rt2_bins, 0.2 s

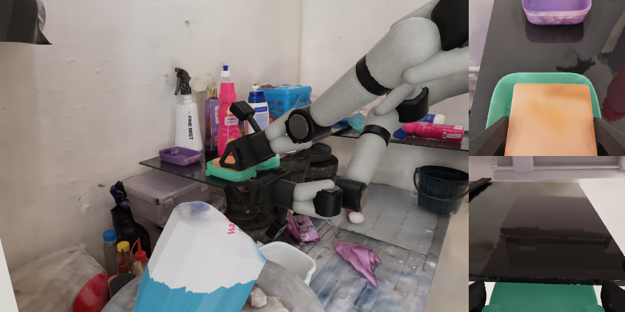R 477 266 283, 100 -3 0, 3 100 0, 71. L 523 261 326, 86 -4 -51, -4 -100 0, 51. Camera 62 841 574, 58 -75 -31, -79 -61 0

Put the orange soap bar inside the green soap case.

0 128 128 128 128 128 128 70 128 129 127 128 128 128 128
